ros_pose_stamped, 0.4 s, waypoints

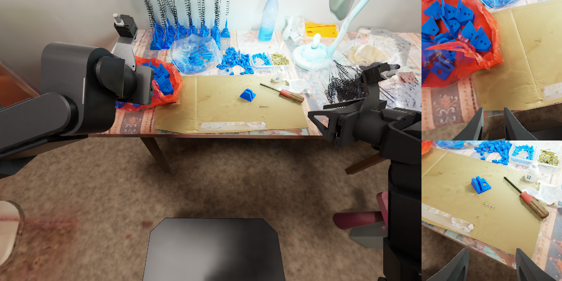R 471 -228 140, 76 35 -54, 42 -91 -1, 43. L 513 172 163, 61 -11 -78, -18 -98 0, 19. Base. Camera 220 26 445, 50 -1 -87, 1 -100 1
right_pose: {position: {x: 0.4710, y: -0.2280, z: 0.1405}, orientation: {x: -0.859, y: -0.185, z: -0.466, w: 0.105}}
right_gripper: {position: 0.0435}
left_pose: {position: {x: 0.5127, y: 0.1722, z: 0.1625}, orientation: {x: 0.941, y: -0.085, z: 0.328, w: 0.027}}
left_gripper: {position: 0.0191}
base: {forward: 0.0000, left: 0.0000, turn_left: 0.000}

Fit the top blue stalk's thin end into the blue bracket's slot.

right_gripper: {position: 0.0440}
left_pose: {position: {x: 0.5127, y: 0.1722, z: 0.1626}, orientation: {x: 0.941, y: -0.084, z: 0.328, w: 0.027}}
left_gripper: {position: 0.0199}
base: {forward: 0.0189, left: 0.0006, turn_left: 0.000}
